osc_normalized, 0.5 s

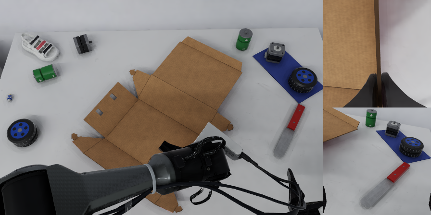R 174 -288 141, 96 5 -28, 9 -99 14, 88. L 210 -33 58, 25 13 -96, -54 -80 -25, 2. Camera 5 1 706, 49 2 -87, 1 -100 -2

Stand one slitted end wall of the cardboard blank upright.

[0.000, 0.000, 0.000, 0.000, 0.000, 0.000, -1.00, 0.102, -0.192, 0.011, -0.179, 0.081, 0.437, 1.00]
